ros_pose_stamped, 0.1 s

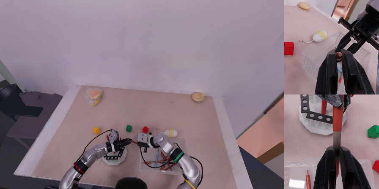R 344 3 157, 14 72 -68, 99 -6 15, 7. L 341 51 197, 45 -89 -12, -80 -46 40, 7. Camera -46 -31 991, 68 3 -73, 6 -100 1
right_pose: {position: {x: 0.3441, y: 0.0035, z: 0.1570}, orientation: {x: -0.647, y: -0.649, z: -0.333, w: 0.221}}
right_gripper: {position: 0.0071}
left_pose: {position: {x: 0.3412, y: 0.0514, z: 0.1968}, orientation: {x: 0.705, y: -0.254, z: 0.480, w: 0.456}}
left_gripper: {position: 0.0074}

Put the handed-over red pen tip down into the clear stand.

right_pose: {position: {x: 0.3443, y: 0.0035, z: 0.1567}, orientation: {x: -0.648, y: -0.649, z: -0.333, w: 0.220}}
right_gripper: {position: 0.0260}
left_pose: {position: {x: 0.3412, y: 0.0514, z: 0.1968}, orientation: {x: 0.705, y: -0.255, z: 0.480, w: 0.455}}
left_gripper: {position: 0.0000}
